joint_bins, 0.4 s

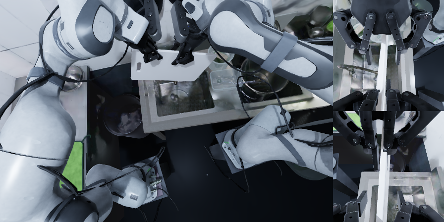R joints 31 -39 -13 -137 25 118 -68, 382 -80 477, 14 58 -80, 98 -20 3, 54. L joints -38 -16 7 -109 -20 100 72, 389 -26 505, -7 -39 -92, -98 21 -1, 11. Camera 18 3 1024, 29 2 -96, -32 -94 -12

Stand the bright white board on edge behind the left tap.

128 125 124 125 126 127 125 22 128 128 128 128 128 128 128 0
